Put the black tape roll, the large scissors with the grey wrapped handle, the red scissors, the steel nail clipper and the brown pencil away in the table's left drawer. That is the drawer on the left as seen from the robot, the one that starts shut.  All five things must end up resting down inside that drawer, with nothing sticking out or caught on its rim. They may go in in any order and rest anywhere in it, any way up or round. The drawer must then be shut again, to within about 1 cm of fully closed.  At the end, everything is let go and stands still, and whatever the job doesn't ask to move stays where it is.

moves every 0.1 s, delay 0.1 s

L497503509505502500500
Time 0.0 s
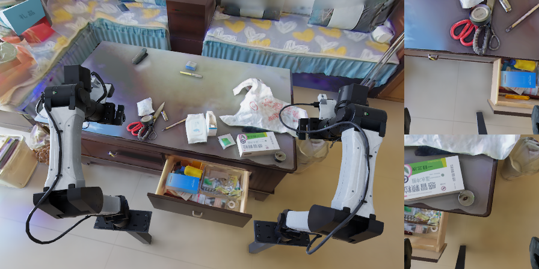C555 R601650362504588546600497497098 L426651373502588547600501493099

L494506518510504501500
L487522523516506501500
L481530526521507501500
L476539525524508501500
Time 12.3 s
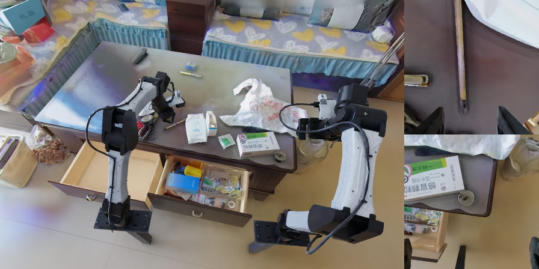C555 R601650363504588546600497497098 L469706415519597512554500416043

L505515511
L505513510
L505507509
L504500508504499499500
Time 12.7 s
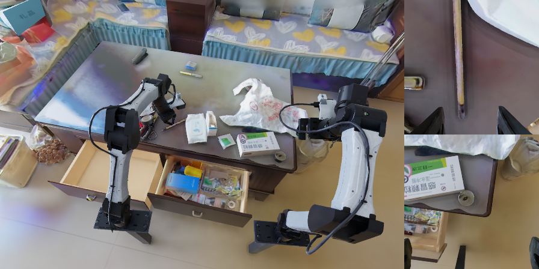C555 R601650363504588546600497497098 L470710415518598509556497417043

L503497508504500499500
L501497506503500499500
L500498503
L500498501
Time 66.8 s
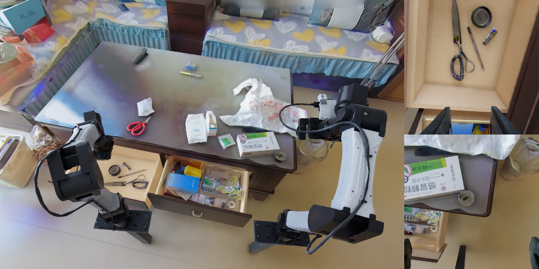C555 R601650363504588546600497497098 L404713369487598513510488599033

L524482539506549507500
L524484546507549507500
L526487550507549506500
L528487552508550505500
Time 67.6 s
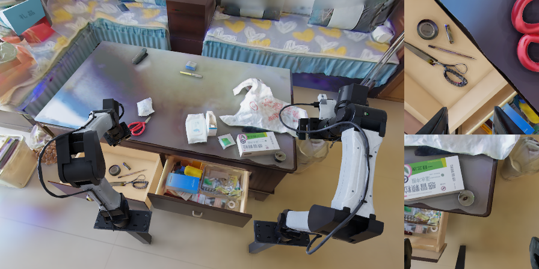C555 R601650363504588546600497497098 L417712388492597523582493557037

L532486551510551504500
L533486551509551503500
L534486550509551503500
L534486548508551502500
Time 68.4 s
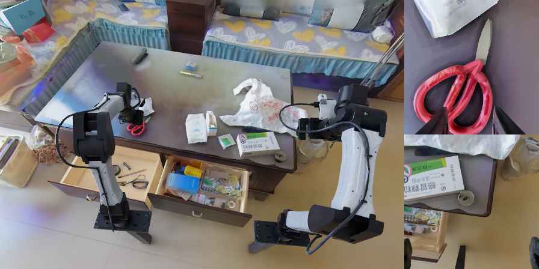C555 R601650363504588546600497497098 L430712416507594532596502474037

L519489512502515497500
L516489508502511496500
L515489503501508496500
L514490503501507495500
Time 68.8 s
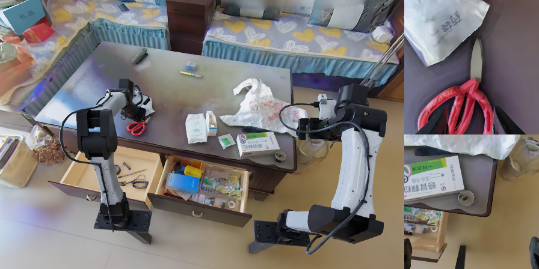C555 R601650363504588546600497497098 L432712420509594532593504463037

L514490504502506495500
L514489505502506495500
L512491504502505496500
L509494502501503497500
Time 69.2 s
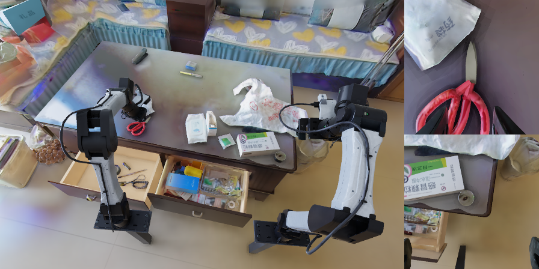C555 R601650363504588546600497497098 L434710420512594532591502460037

L505498500
L501500499
hold
hold
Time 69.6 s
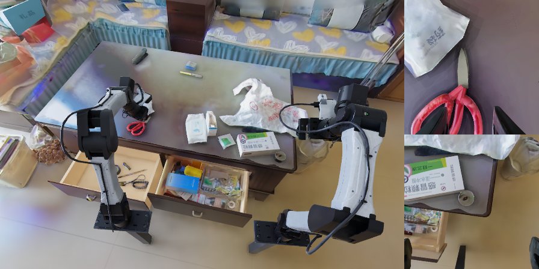C555 R601650363504588546600497497098 L436710420515593532590500457037

hold
L499503505501500500500
L499507510502501501500
L500517516503501501506
L500525520503501500506
L500529520504501500500
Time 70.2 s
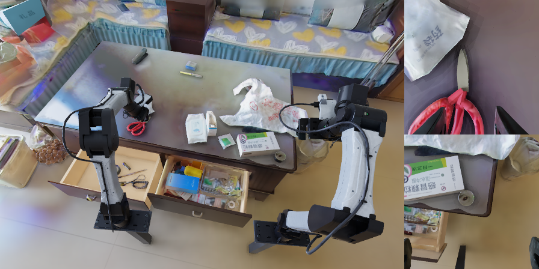C555 R601650363504588546600497497098 L436715421515594530590499457043

L500528520505501500500
L500521515505500500500
L500518510504500500500
L500516505
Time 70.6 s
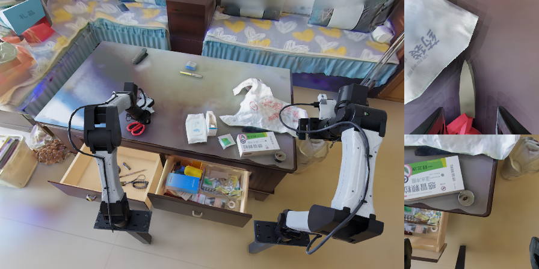C555 R601650363504588546600497497098 L436722424515594530590499456043

L500516500
L500514498
L500511498
L500508500
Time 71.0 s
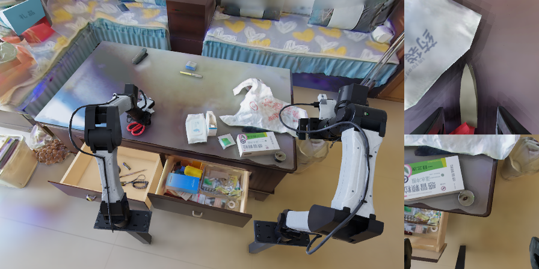C555 R601650363504588546600497497098 L436724425515594531590500456043

L500508500
L500508499
L500508499
L500507499
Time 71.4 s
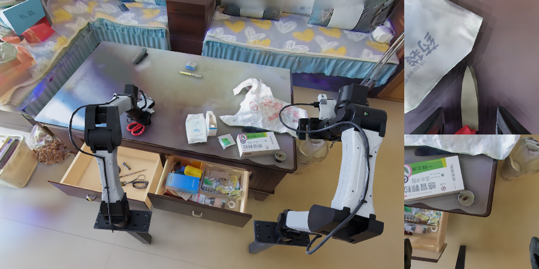C555 R601650363504588546600497497098 L436724425516593532590500456043

L500507497
L500507496
L500507495
L500507494497500501500
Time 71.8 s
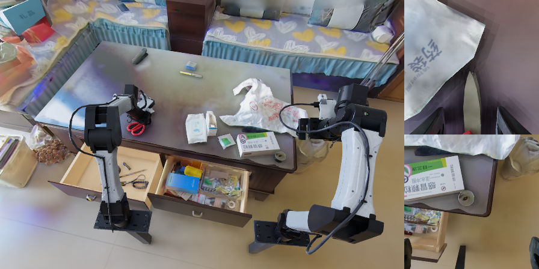C555 R601650363504588546600497497098 L436724426516593534590501456043

L500507494497500501500
L499507494497500500460
L500507494497500500460
L500507494497500500482
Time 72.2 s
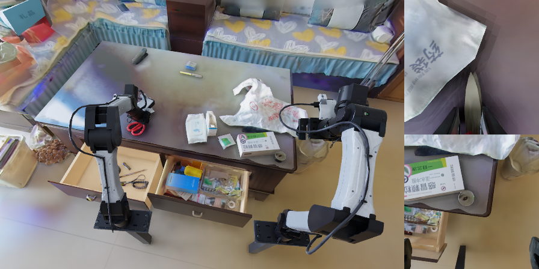C555 R601650363504588546600497497098 L436724427516592535590501456013

L500507493496500500489
L500507493496500500489
L500506494496500500489
L501504492496500500490
L502502490495500500490
L503491487493500500490
L504479485492500500490
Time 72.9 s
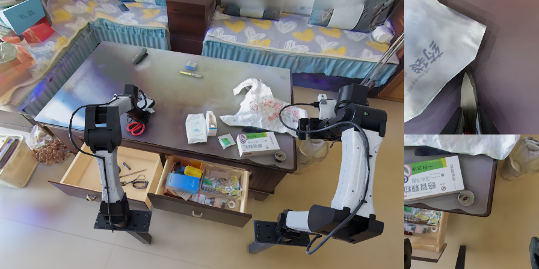C555 R601650363504588546600497497098 L436724427516593535590501456013

L497459483494501500490
L489439486499501500490
L466440482505499501490
L446441478511498501490
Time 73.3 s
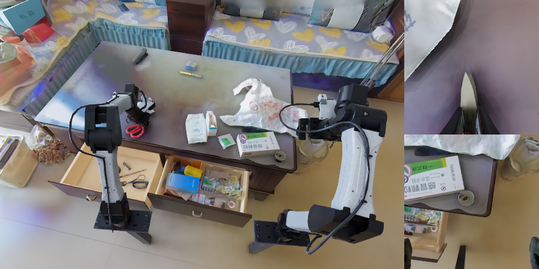C555 R601650363504588546600497497098 L436722419517596523589495454013

L428448469512495501490
L424461462510495501490
L429469461509496502490
L434471461509498502490
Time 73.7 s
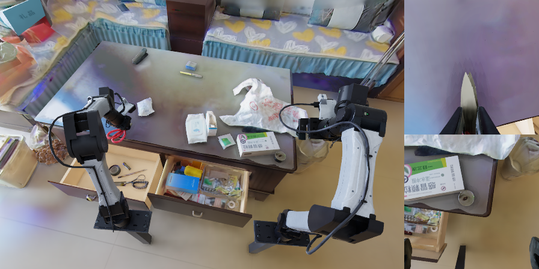C555 R601650363504588546600497497098 L412717405515595526593495463013

L434470462509498502490
L432468461509498503490
L433470459508498503490
L435471456507498503490
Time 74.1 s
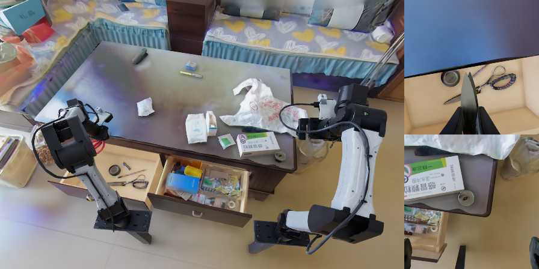C555 R601650363504588546600497497098 L392716392514595528595495469013

L435472457507498504490
L433472458508497504490
L427480466509495507490
L421489474509494509490
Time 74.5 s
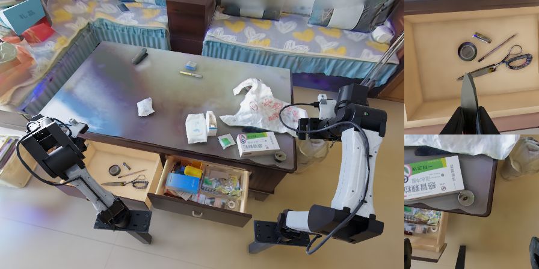C555 R601650363504588546600497497098 L371715376512594531597495476013

L437516493508495509490
L452536511508497509490
L469547526508499509490
L480553532508499509490
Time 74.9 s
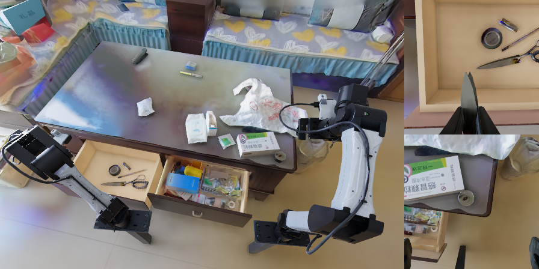C555 R601650363504588546600497497098 L356726370508594533599497483013

L487555534508499508490
L487554536508498508490
L485553537508497508490
L484553537507496507490
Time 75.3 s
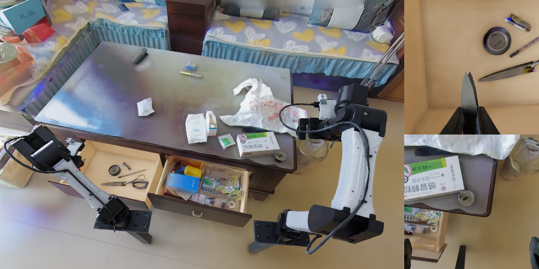C555 R601650363504588546600497497098 L359754376510594532598496481013

L485551538507496507490
L483548540507496507490
L478544544507496508490
L475543546507496509490
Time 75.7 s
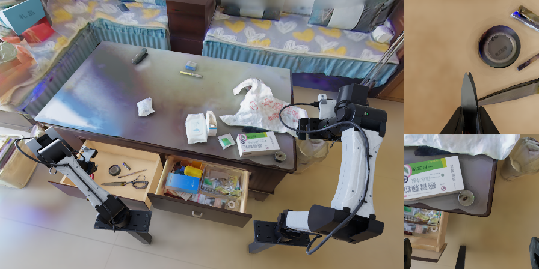C555 R601650363504588546600497497098 L364776380514594530598492480013

L476542544507496508490
L479541541506496507490
L480530535505496507490
L479519532505497507490
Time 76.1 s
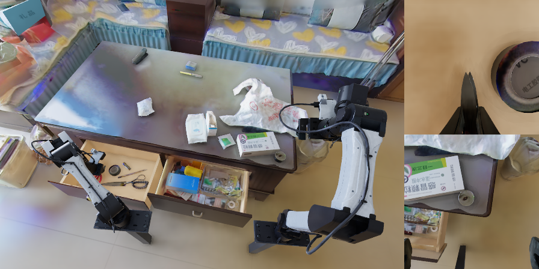C555 R601650363504588546600497497098 L365796387514594531598493480013

L477506528505497507490
L475498526505497508490
L480498519504497506490
L484498514503497506490
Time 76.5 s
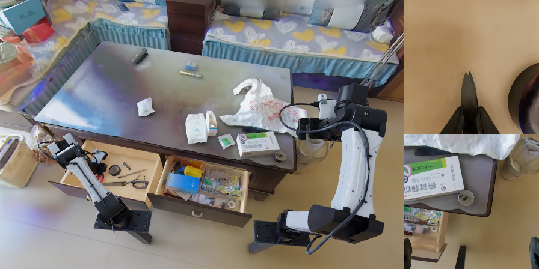C555 R601650363504588546600497497098 L364800391512594533598494480013

L484498513502497505490
L485498513502497505490
L485498513502497505490
L485498512502498505490
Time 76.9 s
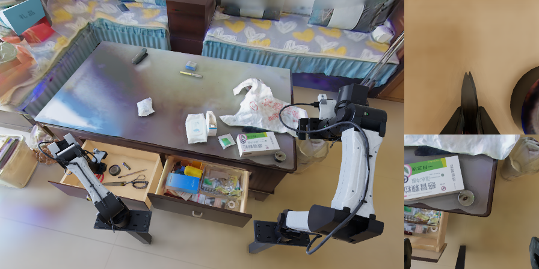C555 R601650363504588546600497497098 L364800392512593533598494481013

L487498510502498505490
L490498507501498504490
L491498504501499504490
L492498505501499504490
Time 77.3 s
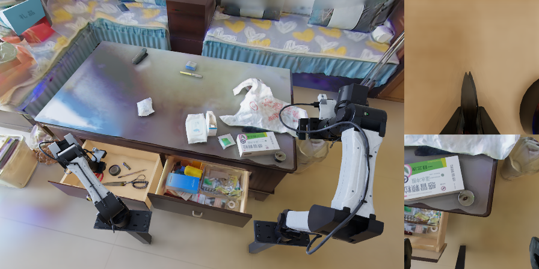C555 R601650363504588546600497497098 L362801394511593534598496482013

L492498504501499504519
L492498505501499504519
L492498504501500504515
L500500500500500500500
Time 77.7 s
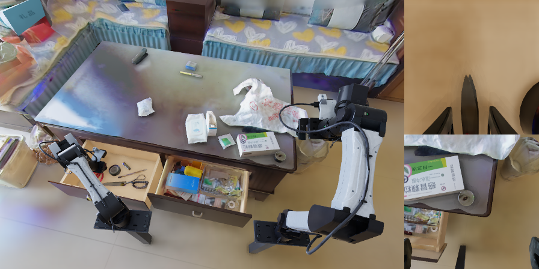C555 R601650363504588546600497497098 L362800394510593535598496482030

L500500500
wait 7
L499496498
L498493496499501499500
L495477490
L492461485
L492437477499502499500
L487415475500502499500
L478397479503502501500
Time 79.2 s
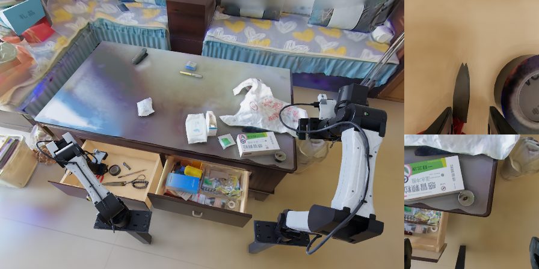C555 R601650363504588546600497497098 L366796388514594531598491481030

L477393482505502502500
L483399474509504501500
L492406465512505499500
L496415451517506498500
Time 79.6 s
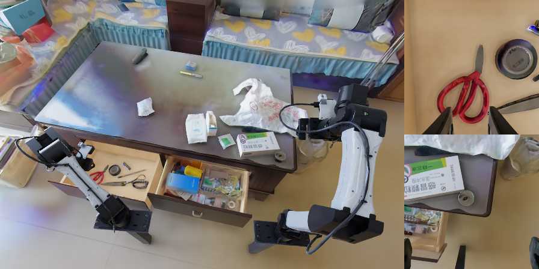C555 R601650363504588546600497497098 L358768382510593536598497481030

L496419444522507498500
L494436435524507499500
L494451430525508499500
L492479429523506500500
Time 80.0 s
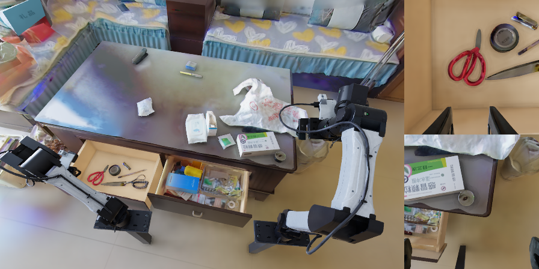C555 R601650363504588546600497497098 L353751362510586550598499481030

L490498431522504500500
L493530454516503500500
L497555474510501499500
L501557501507501500500
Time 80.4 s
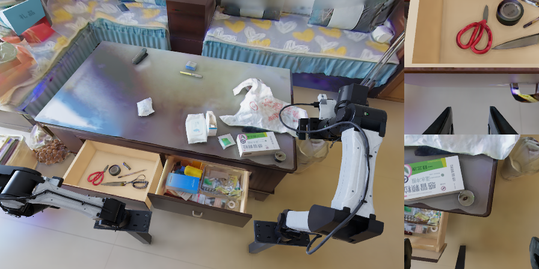C555 R601650363504588546600497497098 L347759339509579561599500485030

L496548516506500502500
L490522531508498505500
L489503543509497504500
L493486557514497502500
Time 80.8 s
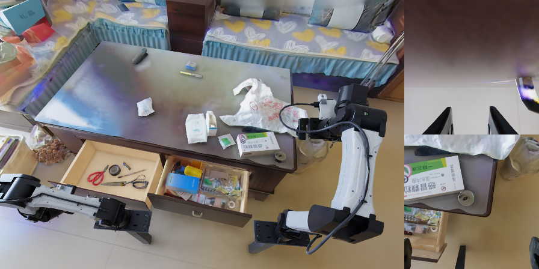C555 R601650363504588546600497497098 L351778342512578561599498483030

L499482565519497499500
L506480573524497496500
L510476587530499496500
L512474594533501496500
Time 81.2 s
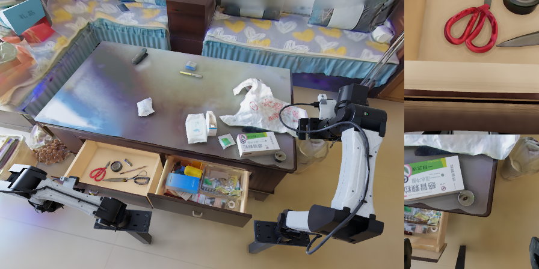C555 R601650363504588546600497497098 L351780358509574567599499488030

L512471594534501496500
L513468591534502496500
L512465588534502495500
L514467586532504495500
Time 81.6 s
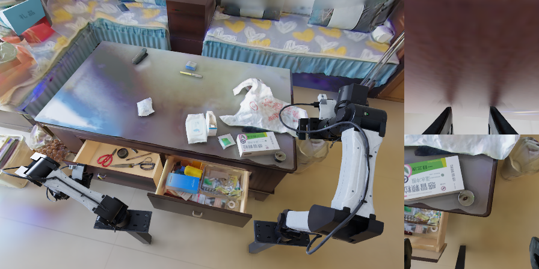C555 R601650363504588546600497497098 L355780378509560580600499490030

L516468585530505495500
L516471577523506497500
L516474569518507499500
L513475556513507500500
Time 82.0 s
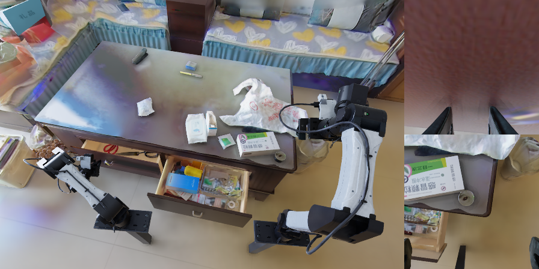C555 R601650363504588546600497497098 L360781398510543590599495491030

L512476546510507501500
L510476537508507502500
L509476533507507503500
L508476530507507503500
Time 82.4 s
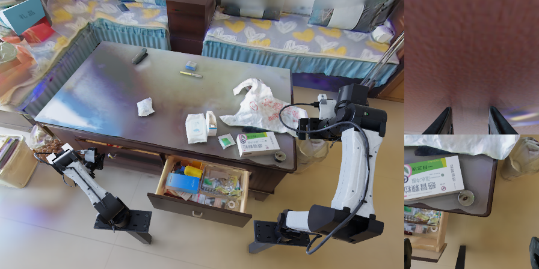C555 R601650363504588546600497497098 L362781408512540591599494490030

L508477529507507503500
L508477528507507503500
L508477528507507503500
L508476526507506503500
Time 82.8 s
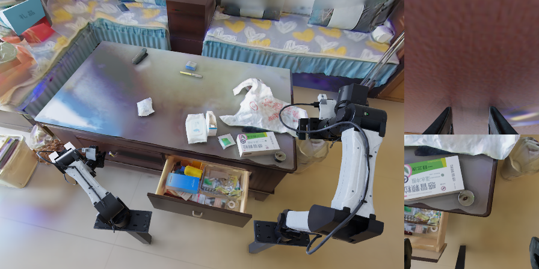C555 R601650363504588546600497497098 L362781410512540591599494490030

L508476527507507503500
L508476527508507504500
L508476527508507504500
L508476527508507505500
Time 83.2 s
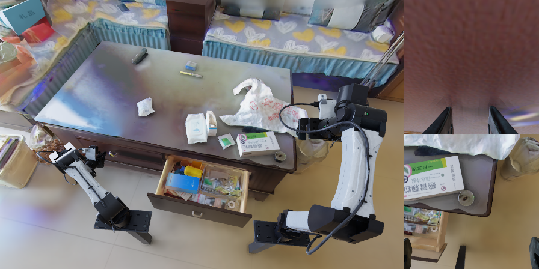C555 R601650363504588546600497497098 L362781410512540591599492490030

L508475527508507505500
L508475527508508506500
L508475527508508506500
L508474527508508506500
L508475527508508506500
L508473521508509507500
L508472515509510507500
L507473498509511507500
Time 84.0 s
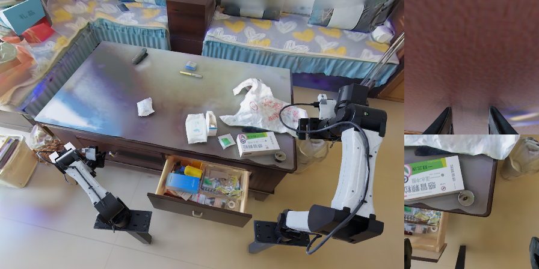C555 R601650363504588546600497497098 L362782410512540591599492490030

L506473481508511507500
L503474460503510505511
L492470448498507504511
L477449448492504507540
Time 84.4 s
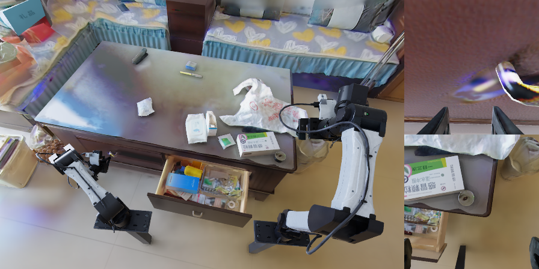C555 R601650363504588546600497497098 L370784401519542589598489484038

L474433454487505509540
L475430473491505510540
L476440485495503510521
L487465490498502506509
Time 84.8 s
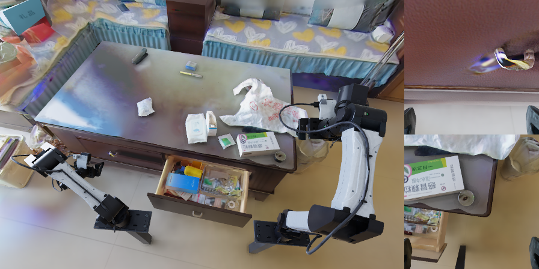C555 R601650363504588546600497497098 L361769390516552584599496483094

L497482488
L498486490
L495483494
L492481496
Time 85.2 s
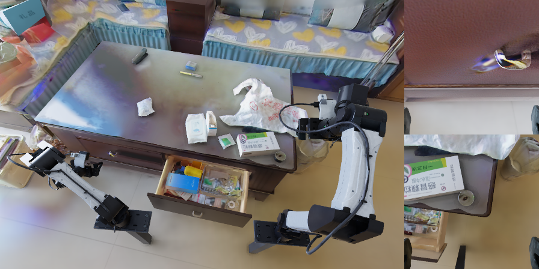C555 R601650363504588546600497497098 L361767388517555582598496482098

L491481496
L491481498
L492482501502500503500
L496487503
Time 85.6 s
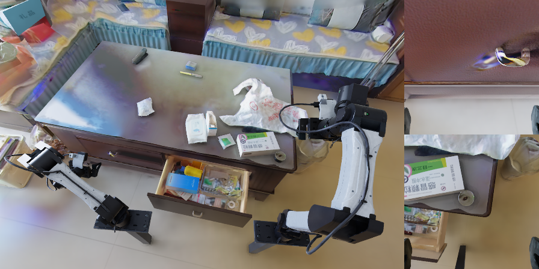C555 R601650363504588546600497497098 L360765386516555582598497483098

L500495502
L503500500
L503502500
L502501500
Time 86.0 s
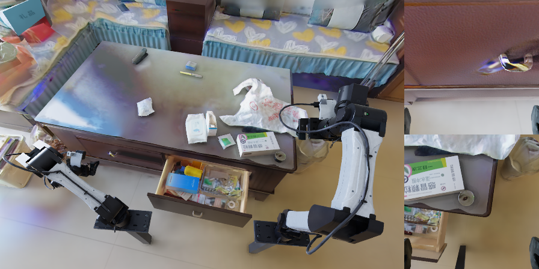C555 R601650363504588546600497497098 L359762387515555582598499483098

hold
hold
hold
hold
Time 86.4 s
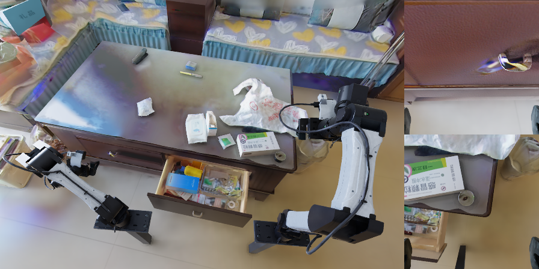C555 R601650363504588546600497497098 L359762387515555582598499483098

hold
hold
hold
hold
